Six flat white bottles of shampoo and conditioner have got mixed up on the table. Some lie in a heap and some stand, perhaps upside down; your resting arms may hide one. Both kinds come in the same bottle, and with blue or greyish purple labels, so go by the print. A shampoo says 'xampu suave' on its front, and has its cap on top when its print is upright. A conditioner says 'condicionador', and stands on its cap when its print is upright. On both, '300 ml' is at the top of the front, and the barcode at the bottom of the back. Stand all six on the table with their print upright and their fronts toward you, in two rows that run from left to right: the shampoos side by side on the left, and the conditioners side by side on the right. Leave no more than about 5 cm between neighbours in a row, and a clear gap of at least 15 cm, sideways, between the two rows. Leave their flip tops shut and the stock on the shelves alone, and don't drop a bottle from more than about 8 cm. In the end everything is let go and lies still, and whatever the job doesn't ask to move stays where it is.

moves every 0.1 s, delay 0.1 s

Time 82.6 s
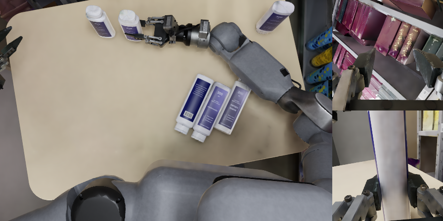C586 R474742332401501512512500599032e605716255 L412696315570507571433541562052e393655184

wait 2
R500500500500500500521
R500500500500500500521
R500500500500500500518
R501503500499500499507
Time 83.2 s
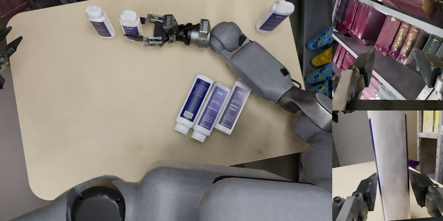C586 R474740332401500512512499599048e605716255 L412696315570507571433541562052e393655184

R501503500
R500502500
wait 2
R510501499
R519501498
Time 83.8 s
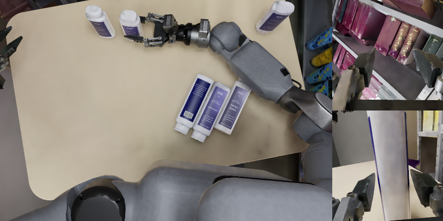C586 R474741332401501512512500599052e606716255 L412696315570507571433541562052e393655184

R535501496
R544501492
R533503473504494491500
R516504455507489483500
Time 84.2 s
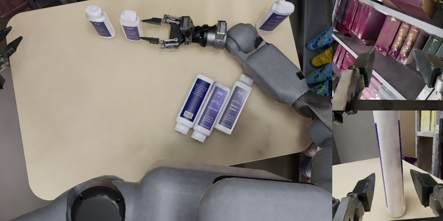C586 R487742329401504511510499599052e615714252 L412696315570507571433541562052e393655184

R504497451509484483500
R502496456509482484500
R504498462508482484521
R506498464508481484521
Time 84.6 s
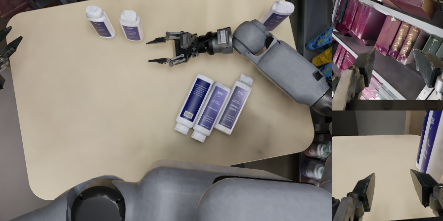C586 R490743311404528491487488599054e625705254 L412696315570507571433541562052e393655184

R508498466508482483515
R510498466509482483505e501479518
R512497465509482484500e500479517
R512497464509482485500
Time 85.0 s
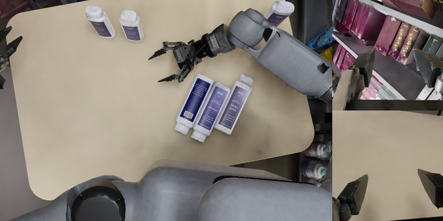C586 R495743297419552473459485590072e627696261 L412696315570507571433541562052e393655184

R514497463510482484500
R516497462510482484500
R518497460510482484500
R519499459510482484500
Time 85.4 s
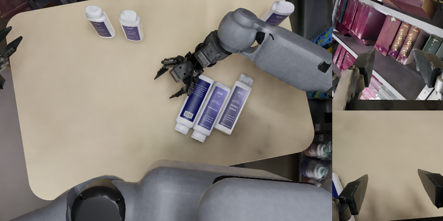C586 R502743283442573464436486575072e626686268 L412696315570507571433541562052e393655184

R520500459510482485500
R521502460510482485500e488462522
R520503465510484486500e486460522
R519504471509486488500
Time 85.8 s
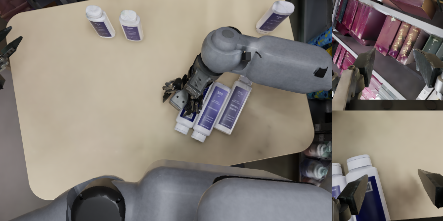C586 R510744267469588465418493557072e623675275 L412696315570507571433541562052e393655184

R515504476506489491500
R511504481505491493500e487473512
R506502490503495496500e492478509
R504501497501498498500
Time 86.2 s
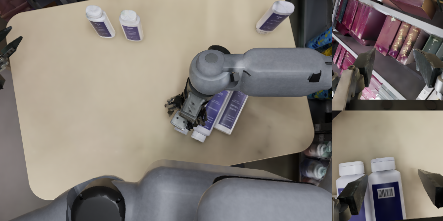C586 R514745259484594469411499545072e618665281 L412696315570507571433541562052e393655184

hold
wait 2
R499510496
R498519493
R498520492
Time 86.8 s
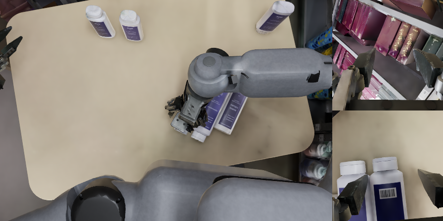C586 R515747258485594470410499544072e617664281 L412696315570507571433541562052e393655184

R499516493e494497503
R498512495e494493504
R501511497
R499510497
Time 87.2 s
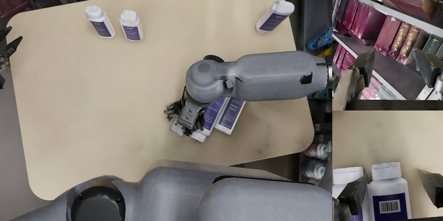C586 R514753256484594469410500544072e615664282 L412696315570507571433541562052e393655184

R499510497
R499510496
R499510496
R495507498
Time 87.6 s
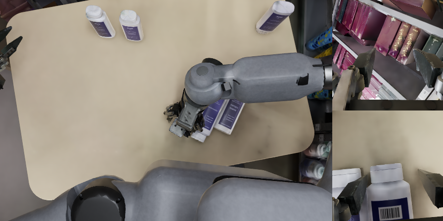C586 R514757255485594469410500544072e614666282 L412696315570507571433541562052e393655184

R492503501500502500500
R489501505500505500500
R488500506500508500500
R491500506500507500500
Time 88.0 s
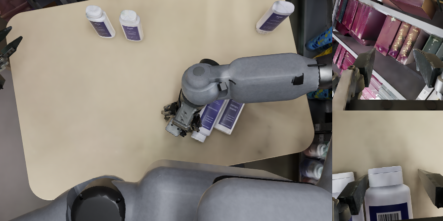C586 R511758256484594470412500548072e613667283 L412696315570507571433541562052e393655184

R495500503500504501500
R499500501
R504500498
R507500498
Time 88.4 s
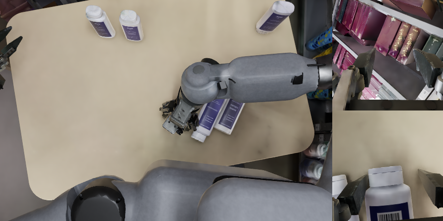C586 R510758257482594471415500553072e613668282 L412696315570507571433541562052e393655184

R508500499
R511500508
R512500516
R516500528
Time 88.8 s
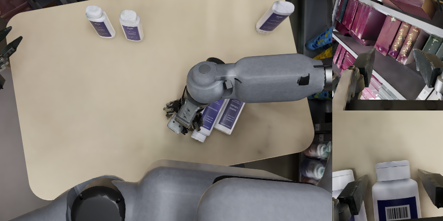C586 R513758258481594471415500552072e617667281 L412696315570507571433541562052e393655184

R518500533
R518500535
R517500533
R513500525
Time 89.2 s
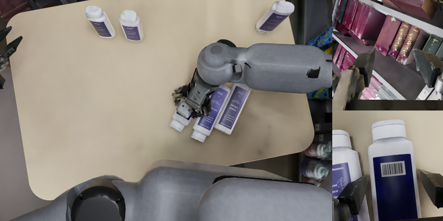C586 R520758270482594471415500552072e621664279 L412696315570507571433541562052e393655184

R509500518e502489501
R504499509500500499460e499491502
R503500505501500499460
R500500501501500500460
